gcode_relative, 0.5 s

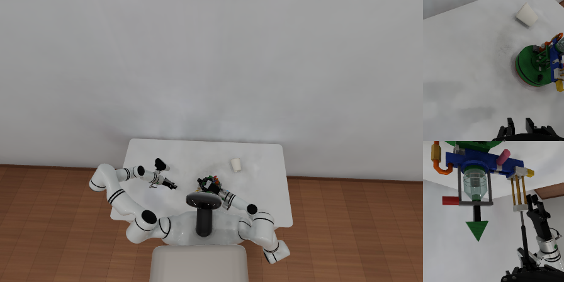R 283 37 288, 53 84 -12, -85 53 -1, 6. L 301 201 150, 10 -44 -89, -68 -68 26, 24. Camera -149 -22 1473, 50 0 -86, 1 -100 1

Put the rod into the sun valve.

T1 G91 G1 X-0.1 Y0.5 Z-11.0 A0.1 B0.0 C0.0 S0.0
T2 G91 G1 X0.0 Y0.0 Z0.0 A0.0 B0.0 C0.0 S23.5
